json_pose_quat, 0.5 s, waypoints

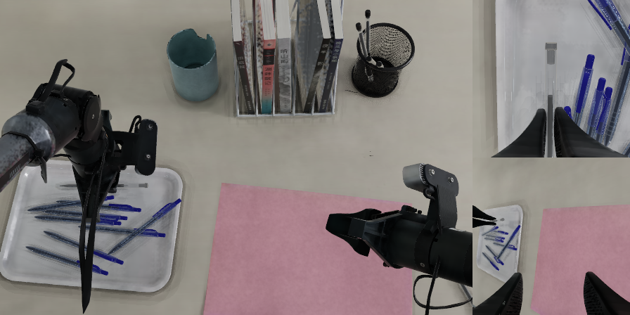R 221 -133 134, 40 67 -62, 4 -70 -72, 47. L 317 210 41, -2 0 -100, -100 0 2, 7. Camera 3 -4 853, 40 2 -92, 1 -100 -2
{"right": {"position": [0.221, -0.133, 0.134], "rotation": [0.385, -0.899, 0.060, -0.199], "gripper": 0.047}, "left": {"position": [0.317, 0.210, 0.041], "rotation": [0.008, 0.707, -0.707, -0.009], "gripper": 0.007}}

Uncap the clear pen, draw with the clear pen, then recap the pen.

{"right": {"rotation": [0.385, -0.899, 0.061, -0.199]}, "left": {"position": [0.322, 0.212, 0.061], "rotation": [-0.004, 0.705, -0.710, -0.002], "gripper": 0.000}}
